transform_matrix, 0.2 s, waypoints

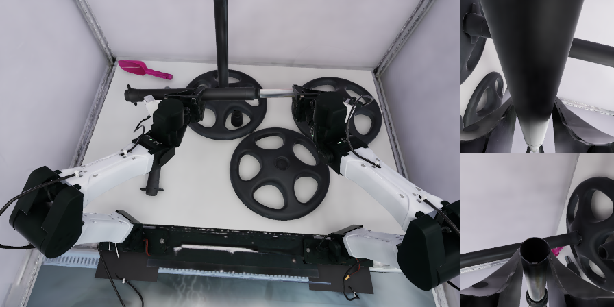R 401 -159 247, 96 4 -26, -26 -7 -96, 24. L 391 125 228, 97 -9 -22, 23 7 97, 37. Camera -107 9 825, 46 2 -89, 6 -100 0
right matrix: 0.054 -0.261 0.964 0.401 -0.997 -0.074 0.036 -0.159 0.062 -0.962 -0.264 0.247; gripper: 0.024
left matrix: 0.075 0.227 0.971 0.391 0.993 0.073 -0.094 0.125 -0.092 0.971 -0.220 0.228; gripper: 0.037

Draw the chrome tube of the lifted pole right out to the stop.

right matrix: -0.002 -0.272 0.962 0.399 -0.995 -0.093 -0.028 -0.257 0.097 -0.958 -0.270 0.246; gripper: 0.000
left matrix: 0.021 0.241 0.970 0.390 0.997 0.064 -0.038 0.159 -0.071 0.968 -0.239 0.218; gripper: 0.000
